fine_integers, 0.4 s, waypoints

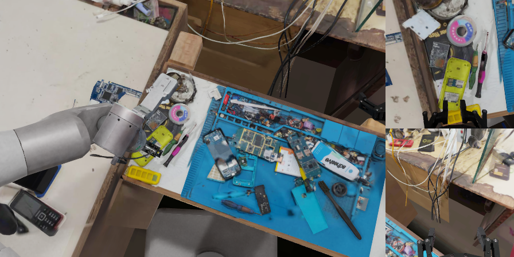R 459 -336 157, 79 21 -58, 27 -96 1, 70. L 341 192 66, 11 -7 -99, -45 -89 1, 20. Camera 155 71 985, 25 1 -97, 4 -100 0
45913,-33632,15700,-26645,-3660,-13791,7000,34107,19184,6581,30090,-7218,1873,2045

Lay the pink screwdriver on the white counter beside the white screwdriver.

45913,-33632,15700,-26645,-3660,-13791,7000,30112,14964,4983,29904,-9241,795,2049
